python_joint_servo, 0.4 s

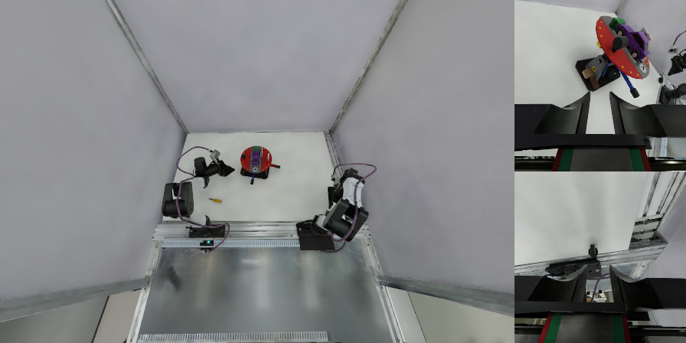R joints -34 73 48 -66 5 -24, 109 -414 88, -8 -6 -100, -17 -98 7, 43. L joints 3 92 36 30 54 -9, 357 179 116, 56 -79 -25, -62 -61 49, 37. Camera -146 2 970, 49 1 -87, -1 -100 -2
right.servo_j([-0.595, 1.283, 0.836, -1.160, 0.092, -0.415])
right.gripper.move(0.043)
left.servo_j([0.045, 1.604, 0.622, 0.525, 0.940, -0.156])
left.gripper.move(0.037)

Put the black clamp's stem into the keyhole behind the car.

right.servo_j([-0.603, 1.291, 0.798, -1.162, 0.043, -0.428])
left.gripper.move(0.038)
